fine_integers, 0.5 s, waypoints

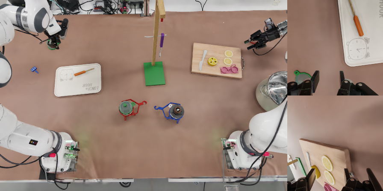R 631 -670 79, -9 75 -65, -25 -65 -72, 56. L 570 554 189, -1 14 -99, -100 4 2, 40. Camera -92 24 1045, 36 1 -93, 0 -100 -1
63131,-67034,7906,-22796,2400,2320,5580,57030,55422,18924,-21102,22005,1629,3950

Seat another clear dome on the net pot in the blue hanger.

63939,-69781,8073,-22278,5752,2743,5575,62403,60268,17946,-20983,22734,607,3973
